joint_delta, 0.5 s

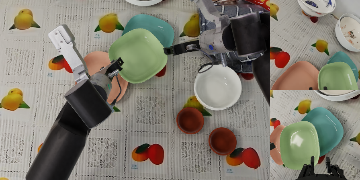R joints 54 32 -52 -67 71 67 8, 547 -108 92, 22 52 -83, 45 -81 -39, 27. L joints -17 0 26 -100 -79 27 77, 488 61 93, 59 -6 -80, 44 -81 39, 27. Camera 172 -17 981, 28 1 -96, 3 -100 0

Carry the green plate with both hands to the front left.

R505506482493551488458499 L485512510511481495497499
